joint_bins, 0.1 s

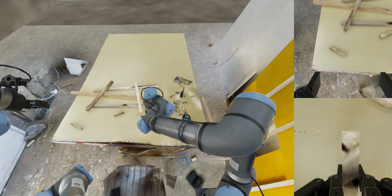R joints -43 -111 -106 -56 92 42, 469 -83 62, -6 -1 -100, 7 -100 1, 23. L joints -45 -54 -111 -85 70 41, 374 459 414, 47 -2 -88, -2 -100 2, 87. Camera -42 -68 951, 65 1 -76, -2 -100 -3

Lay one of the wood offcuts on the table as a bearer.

130 121 134 128 129 138 0 128 128 128 128 128 128 254
